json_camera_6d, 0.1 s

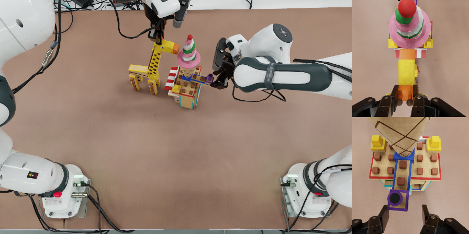R 163 -159 939, -39 23 89, 23 -92 33, 57. L -58 -278 788, 0 36 93, -27 90 -35, 26. Camera 1038, -1 -35 -94
{"right": {"position": [0.163, -0.159, 0.939], "rotation": [-0.893, -0.331, -0.305, 0.227, -0.916, 0.330], "gripper": 0.057}, "left": {"position": [-0.058, -0.278, 0.788], "rotation": [0.962, 0.253, -0.098, -0.272, 0.898, -0.346], "gripper": 0.026}}

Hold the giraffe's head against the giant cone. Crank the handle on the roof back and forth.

{"right": {"position": [0.153, -0.177, 0.952], "rotation": [-0.909, -0.202, -0.366, 0.063, -0.931, 0.359], "gripper": 0.056}, "left": {"position": [-0.060, -0.277, 0.787], "rotation": [0.962, 0.250, -0.106, -0.271, 0.902, -0.336], "gripper": 0.000}}
